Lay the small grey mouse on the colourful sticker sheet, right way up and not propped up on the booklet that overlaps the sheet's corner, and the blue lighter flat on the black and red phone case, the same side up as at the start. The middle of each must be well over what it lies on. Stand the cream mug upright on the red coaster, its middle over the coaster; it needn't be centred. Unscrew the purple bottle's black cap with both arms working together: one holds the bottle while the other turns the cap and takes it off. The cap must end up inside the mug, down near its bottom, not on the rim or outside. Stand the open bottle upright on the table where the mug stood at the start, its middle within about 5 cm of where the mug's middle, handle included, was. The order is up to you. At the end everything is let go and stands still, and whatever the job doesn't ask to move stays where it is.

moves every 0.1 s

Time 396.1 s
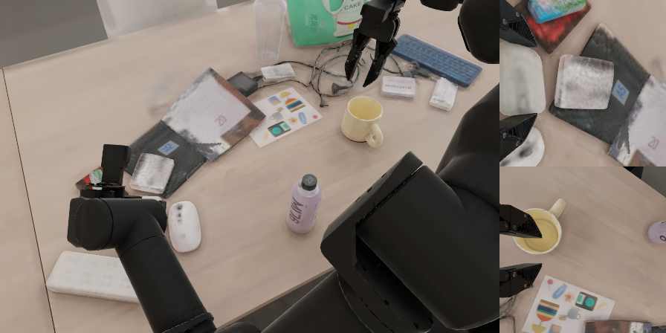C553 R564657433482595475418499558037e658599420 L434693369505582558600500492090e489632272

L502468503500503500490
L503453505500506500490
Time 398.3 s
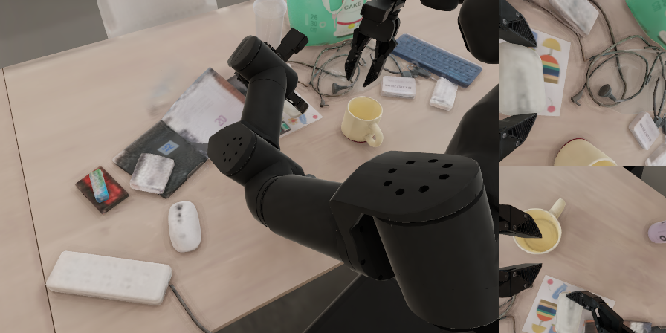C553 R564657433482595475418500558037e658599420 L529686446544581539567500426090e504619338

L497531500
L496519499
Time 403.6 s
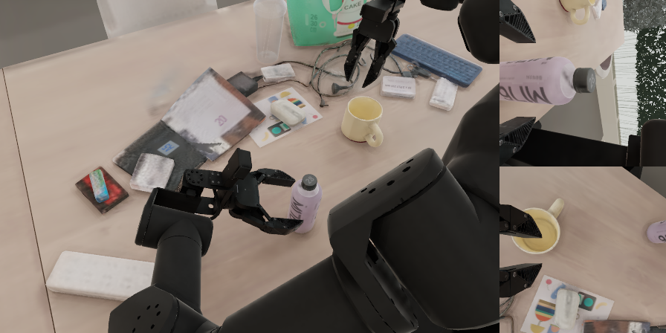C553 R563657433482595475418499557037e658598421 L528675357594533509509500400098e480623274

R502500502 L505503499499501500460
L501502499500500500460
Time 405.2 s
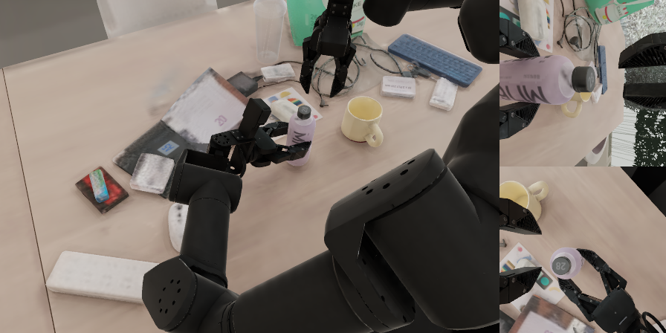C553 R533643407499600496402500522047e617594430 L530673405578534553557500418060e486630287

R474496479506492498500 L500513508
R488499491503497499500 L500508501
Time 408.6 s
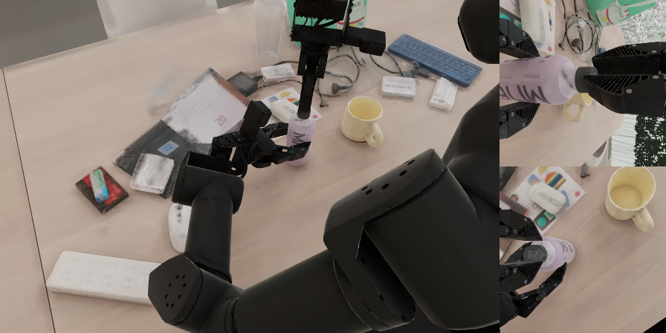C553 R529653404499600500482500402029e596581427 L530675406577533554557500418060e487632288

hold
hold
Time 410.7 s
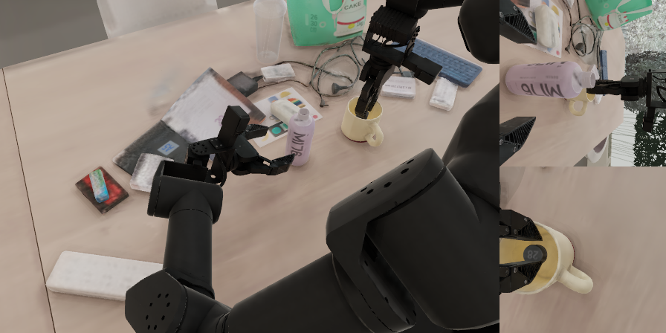C553 R574681429500600501436501423029e645590428 L518671397577534554557500418097e482627280

R500503496 L473486483
R499500497 L488491492
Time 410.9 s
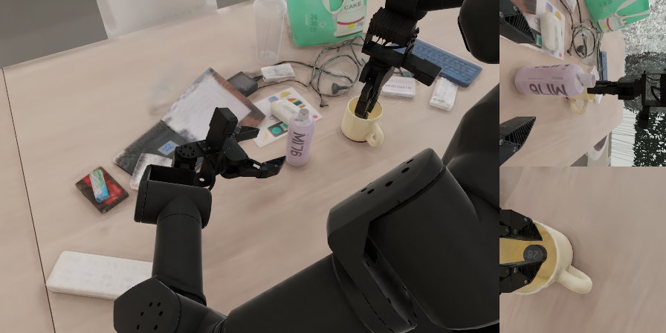C553 R574681429500600501436501423029e645590428 L513669394577534554558500418097e481625278

R499499497 L495496498e502502498
R499499497 L501498501e503504501
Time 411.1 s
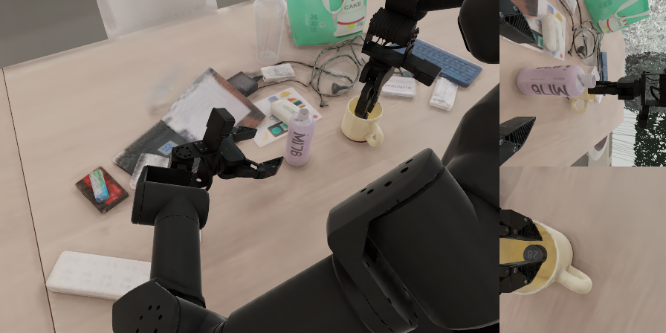C553 R574682429500600501436501423029e645590428 L513669393577534554558500418097e481625277

R499499497 L501498502
R499499498 L501498501
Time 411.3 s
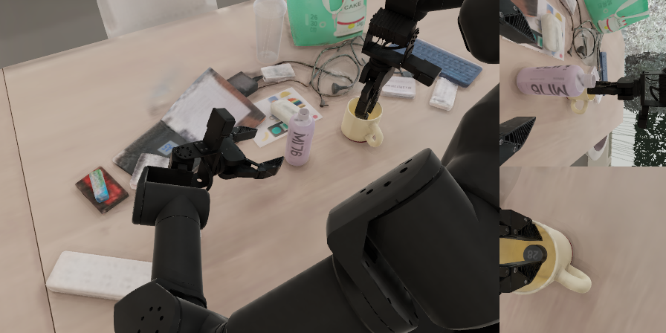C553 R574682429500600501436501423029e645590428 L513669393577534554558500418097e481625277

L500498501
L500498501
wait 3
R500500500500500500514
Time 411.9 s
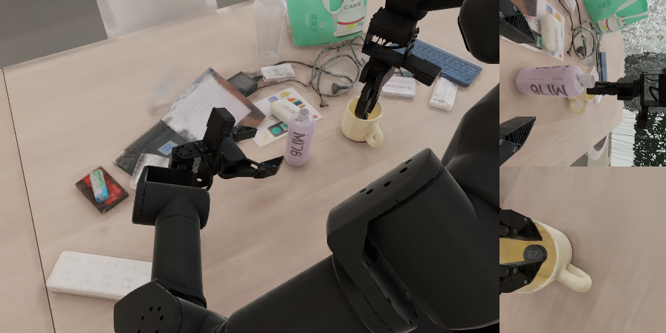C553 R574681428500600500436500424030e645590428 L513668394577534554558500418097e481625277

hold
R500497500500500500505
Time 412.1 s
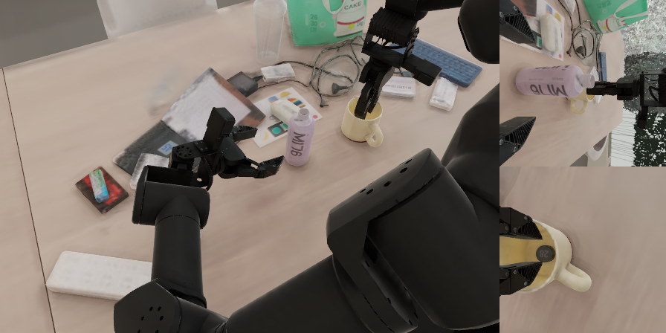C553 R574681428500600500435500424033e645590428 L513668394577533554558500418097e481625277

R500495500
R500487501
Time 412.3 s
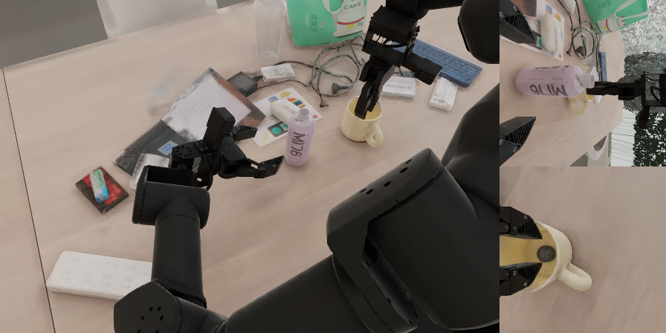C553 R574680428500600500435500424034e646589428 L513668394577533554558500418097e481625277

R500480500
R499466501
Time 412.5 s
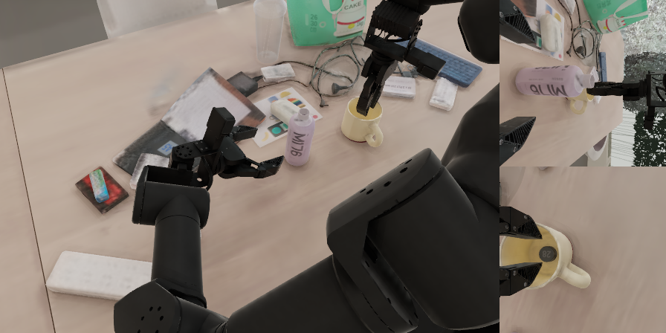C553 R574675428501600499435500424035e646588428 L513668394577533554558500418097e481625277

R498455501
R497460503501499501535
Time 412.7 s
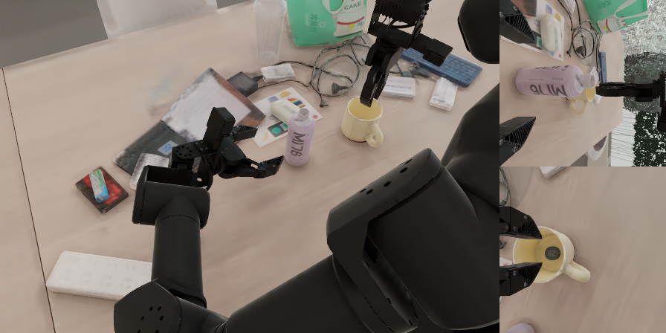C553 R574667428501600499435500424038e647585428 L513668394577533554558500418097e481625277

R497470502501499501535
R499485501501500501527
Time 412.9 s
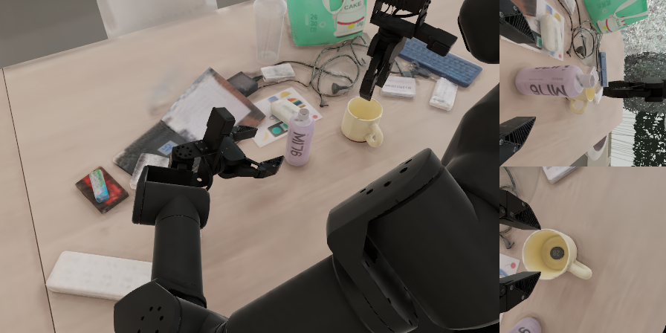C553 R574662428500600500435500424063e648583428 L513668394577533554558500418097e481625277

R499494501501500501510
hold
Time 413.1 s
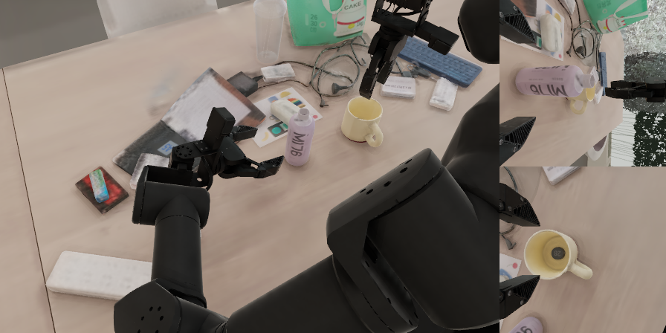C553 R574661428500600500435500424069e648583428 L513668394577533554558500418097e481625277

hold
hold
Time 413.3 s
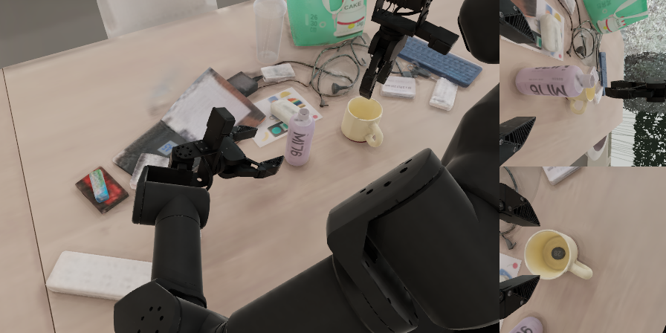C553 R574661428500600500435500424069e648583428 L513668394577533554558500418097e481625277

hold
hold
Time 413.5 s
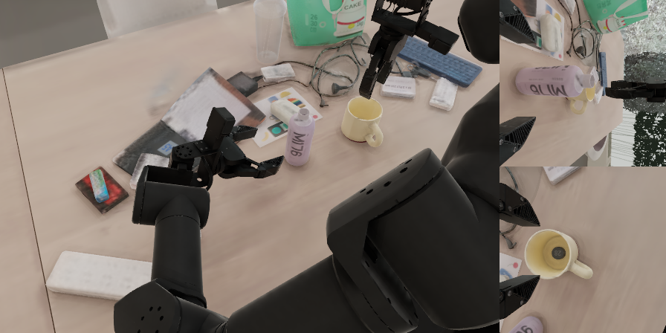C553 R574661428500600500435500424069e648583428 L513668394577533554558500418097e481625277

hold
hold
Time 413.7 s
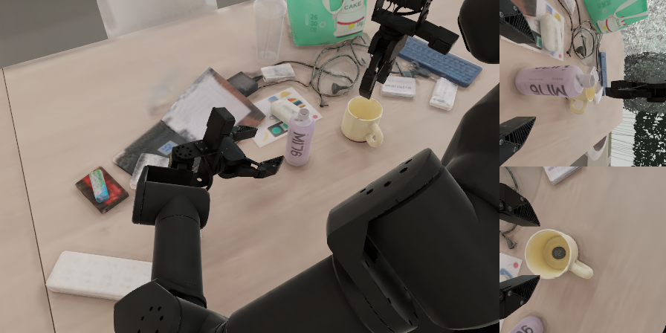C553 R574661428500600500435500424069e648583428 L513668394577533554558500418097e481625277

hold
hold
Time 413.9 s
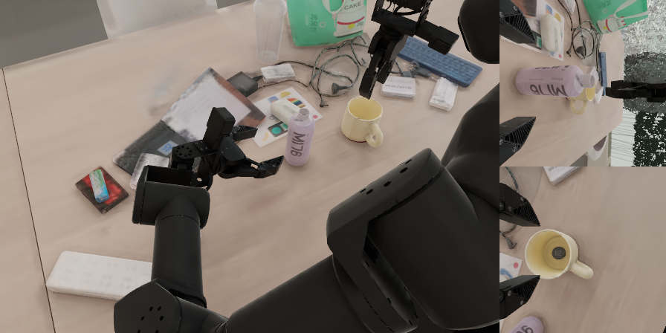C553 R574661428500600500435500424069e648583428 L513668394577533554558500418097e481625277

hold
hold
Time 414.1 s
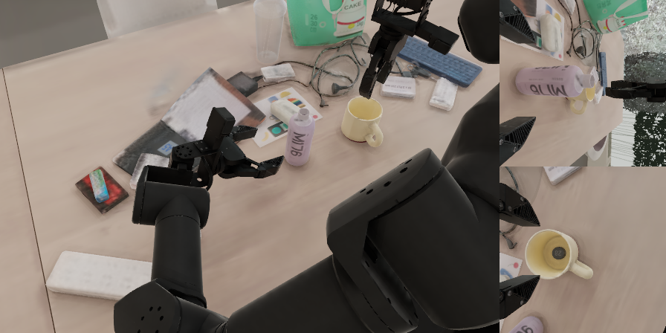C553 R574661428500600500435500424069e648583428 L513668394577533554558500418097e481625277

hold
hold
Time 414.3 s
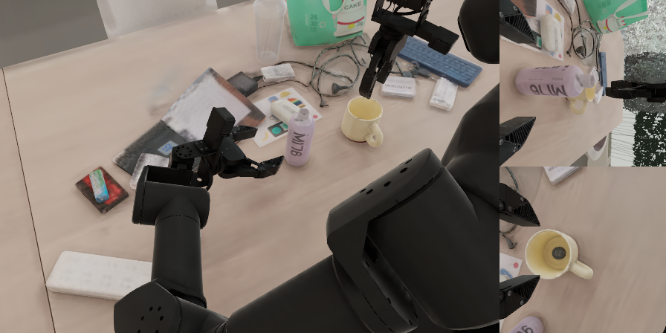C553 R574661428500600500435500424069e648583428 L513668394577533554558500418097e481625277

done
